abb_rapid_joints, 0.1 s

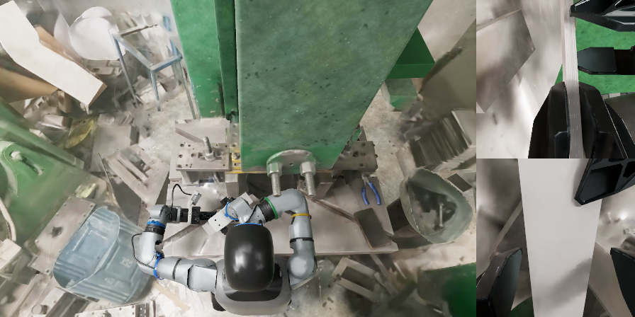R joints -101 -19 69 -27 1 79 72, 228 64 91, 26 20 -94, 74 58 33, 64. L joints -31 75 -22 5 -96 74 -53, 210 109 86, 0 -98 -22, -24 -21 95, 7. Camera -84 21 1053, 48 1 -88, -3 -100 -2
T_ROB_R: MoveAbsJ [-101.1,-18.9,69.5,-26.8,1.0,78.6,71.8], vmax, fine, tool0;
T_ROB_R: g_MoveTo 63.7;
T_ROB_L: MoveAbsJ [-31.0,74.7,-22.4,4.9,-95.7,74.0,-53.4], vmax, fine, tool0;
T_ROB_L: g_MoveTo 7.4;

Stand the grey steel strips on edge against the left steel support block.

T_ROB_R: MoveAbsJ [-99.6,-24.1,65.3,-30.7,2.4,79.0,73.9], vmax, fine, tool0;
T_ROB_R: g_MoveTo 56.6;
T_ROB_L: MoveAbsJ [-30.8,74.8,-22.2,4.9,-95.8,73.8,-53.4], vmax, fine, tool0;
T_ROB_L: g_MoveTo 0.0;
